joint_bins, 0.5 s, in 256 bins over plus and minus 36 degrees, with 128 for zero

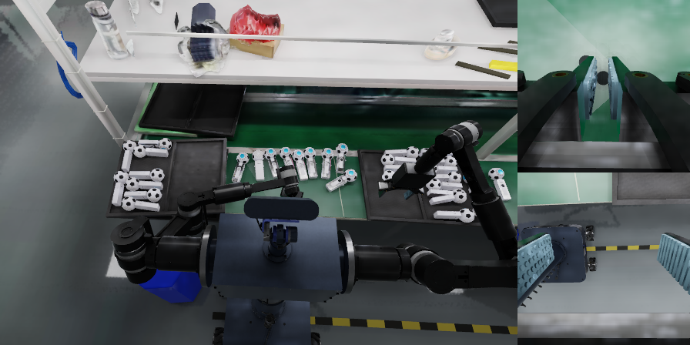R joints 30 2 -114 105 115 32, 288 -433 345, 3 2 -100, -4 -100 -2, 84. L joints 23 113 -46 132 -71 119, 417 -92 28, 36 -9 -93, -26 -97 -1, 10. Camera -199 33 1321, 50 3 -86, 5 -100 -1

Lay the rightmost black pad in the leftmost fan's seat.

128 128 128 128 128 128 255 129 130 132 129 130 129 36
